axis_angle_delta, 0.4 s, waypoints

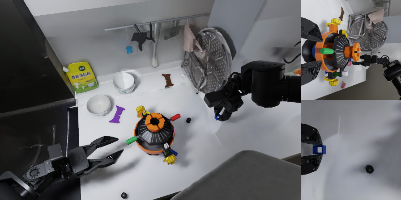R 426 -332 65, -1 1 -100, 100 9 -1, 21. L 372 140 167, 25 -93 -25, -97 -26 0, 43. Camera 143 81 766, 54 -15 -83, -26 -97 0

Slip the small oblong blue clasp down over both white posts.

right position: -1.7 4.7 3.1; rotation: 0.00 -0.02 1.00 24.6; gripper: 0.0
left position: 0.0 0.0 0.0; gripper: 4.2
